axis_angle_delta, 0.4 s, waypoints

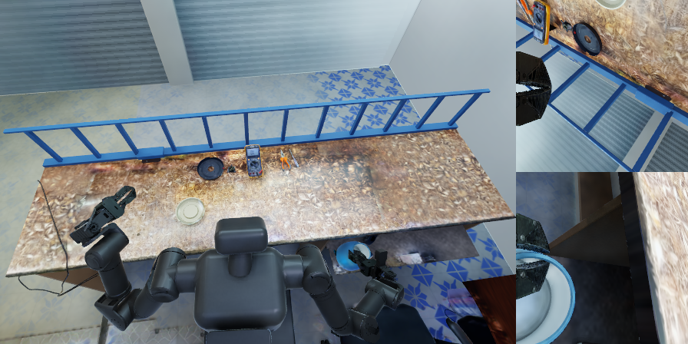R 186 -559 -114, 71 32 -62, 21 -95 -25, 10. L 359 440 349, 85 -23 -47, 52 53 67, 0. Camera -157 -43 1292, 52 -3 -85, -4 -100 0

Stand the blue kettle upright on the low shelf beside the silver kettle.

right position: 6.3 0.8 -0.8; rotation: 0.96 0.10 0.28 0.2; gripper: 0.0
left position: 0.0 0.0 0.0
